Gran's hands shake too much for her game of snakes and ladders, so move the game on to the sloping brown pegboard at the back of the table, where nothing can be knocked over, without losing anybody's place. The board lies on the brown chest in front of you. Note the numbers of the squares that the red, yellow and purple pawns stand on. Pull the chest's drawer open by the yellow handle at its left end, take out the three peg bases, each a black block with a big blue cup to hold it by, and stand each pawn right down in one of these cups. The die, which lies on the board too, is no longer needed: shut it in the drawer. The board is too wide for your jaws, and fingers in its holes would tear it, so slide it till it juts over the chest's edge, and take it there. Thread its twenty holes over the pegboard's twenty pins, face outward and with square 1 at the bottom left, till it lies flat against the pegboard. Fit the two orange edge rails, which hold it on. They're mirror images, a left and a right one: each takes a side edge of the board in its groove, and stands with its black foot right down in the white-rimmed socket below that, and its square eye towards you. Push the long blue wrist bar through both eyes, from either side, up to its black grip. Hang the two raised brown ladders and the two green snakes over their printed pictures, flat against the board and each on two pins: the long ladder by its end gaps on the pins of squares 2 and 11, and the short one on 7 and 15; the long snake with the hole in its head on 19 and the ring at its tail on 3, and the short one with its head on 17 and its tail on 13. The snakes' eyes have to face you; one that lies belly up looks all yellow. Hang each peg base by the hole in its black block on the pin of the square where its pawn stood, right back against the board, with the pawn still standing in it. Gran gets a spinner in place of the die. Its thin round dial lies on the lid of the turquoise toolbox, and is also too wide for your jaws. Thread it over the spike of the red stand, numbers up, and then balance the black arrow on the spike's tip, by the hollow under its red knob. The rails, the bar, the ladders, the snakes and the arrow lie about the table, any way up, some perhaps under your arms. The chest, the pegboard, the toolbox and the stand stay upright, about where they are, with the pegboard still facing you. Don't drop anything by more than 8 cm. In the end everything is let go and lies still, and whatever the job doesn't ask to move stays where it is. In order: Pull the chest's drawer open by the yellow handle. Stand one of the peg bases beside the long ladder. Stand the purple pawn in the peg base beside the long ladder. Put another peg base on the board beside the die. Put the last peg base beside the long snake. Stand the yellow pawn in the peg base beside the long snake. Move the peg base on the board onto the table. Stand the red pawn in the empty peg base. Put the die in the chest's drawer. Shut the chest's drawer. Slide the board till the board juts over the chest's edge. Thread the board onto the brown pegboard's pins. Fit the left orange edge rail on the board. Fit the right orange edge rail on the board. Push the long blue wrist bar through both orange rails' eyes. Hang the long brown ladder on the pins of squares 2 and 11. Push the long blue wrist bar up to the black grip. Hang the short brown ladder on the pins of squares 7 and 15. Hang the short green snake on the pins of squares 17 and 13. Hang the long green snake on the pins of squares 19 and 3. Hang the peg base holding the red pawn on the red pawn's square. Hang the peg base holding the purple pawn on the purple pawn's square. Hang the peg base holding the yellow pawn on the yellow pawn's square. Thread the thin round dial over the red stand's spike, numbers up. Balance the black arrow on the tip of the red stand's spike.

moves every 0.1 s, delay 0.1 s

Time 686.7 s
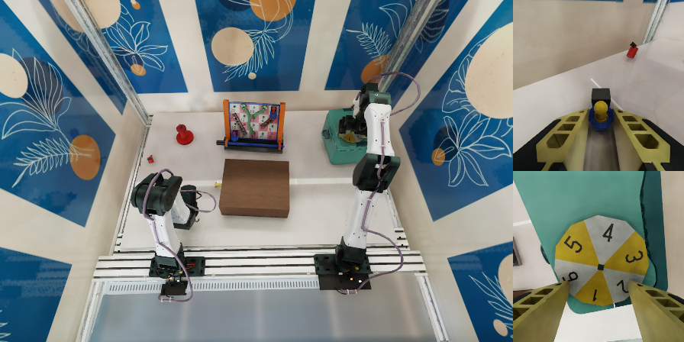C560 R597707415503597523598501483074 L396742364421534552555501583028

R508483551524500496500
R509480554526500495500
R509475556528500495500
R509472555528500495500
